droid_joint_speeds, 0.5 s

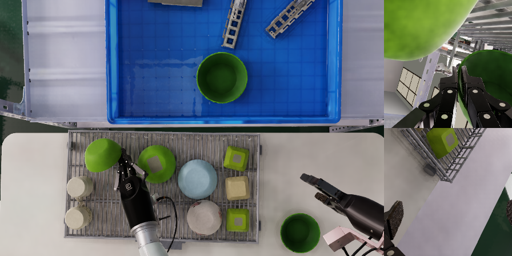R joints 74 -43 -60 77 -79 -48 -42, 477 -91 227, 34 62 -71, 49 52 70, 97. L joints -39 75 32 -30 -74 35 -83, 545 422 74, 86 34 -39, -47 83 -29, 5. Camera 542 163 1366, 6 4 -100, 3 -100 -4

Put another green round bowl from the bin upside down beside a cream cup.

[0.00, 0.00, 0.00, 0.00, 0.00, 0.00, 0.00, 0.00, -0.04, 0.03, 0.06, 0.14, 0.05, 0.04, -0.12, 0.73]
